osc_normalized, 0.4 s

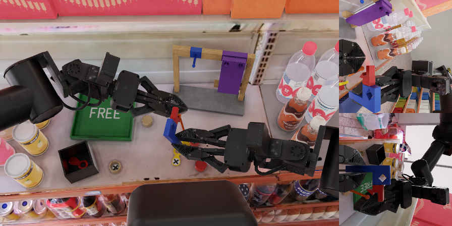R 314 7 154, 25 93 -26, 96 -22 16, 14. L 393 3 168, -14 -93 -34, -96 21 -18, 0. Camera 1 -2 852, 49 4 -87, 2 -100 -4

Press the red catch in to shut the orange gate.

[0.001, 0.000, 0.003, 0.000, 0.000, 0.000, 0.99, -0.102, 0.022, -0.023, 0.001, 0.003, -0.003, 1.00]
